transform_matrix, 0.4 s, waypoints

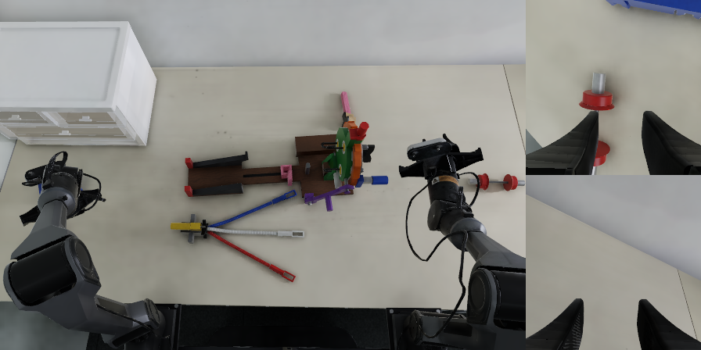R 397 -345 169, 91 -15 -39, 5 -88 46, 36. L 236 519 110, -5 46 -89, 53 -74 -42, 29. Camera -11 4 989, 37 5 -93, 2 -100 -4
right matrix: 0.413 0.050 0.909 0.397 0.441 -0.885 -0.152 -0.345 0.797 0.464 -0.387 0.169; gripper: 0.036
left matrix: 0.846 0.530 -0.055 0.236 0.492 -0.739 0.459 0.519 0.203 -0.416 -0.887 0.110; gripper: 0.029

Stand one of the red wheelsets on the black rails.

right matrix: 0.404 -0.048 0.914 0.403 0.286 -0.942 -0.176 -0.344 0.869 0.332 -0.366 0.182; gripper: 0.037
left matrix: 0.870 0.457 -0.186 0.198 0.489 -0.753 0.439 0.530 0.061 -0.473 -0.879 0.073; gripper: 0.028
